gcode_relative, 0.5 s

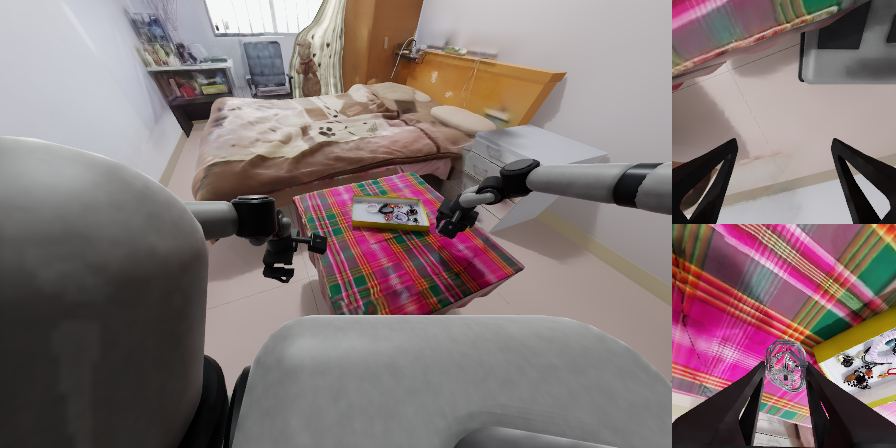R 483 -315 65, 9 1 -100, 62 78 6, 39. L 334 181 80, -4 -1 -100, -100 -1 4, 89. Base. Camera 68 57 535, 68 -1 -73, 0 -100 1

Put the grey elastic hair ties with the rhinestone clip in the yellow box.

T1 G91 G1 X60.8 Y124.5 Z3.2 A1.1 B-5.7 C0.0 S0.0
T2 G91 G1 X0.0 Y0.0 Z0.0 A0.0 B0.0 C0.0 S89.2
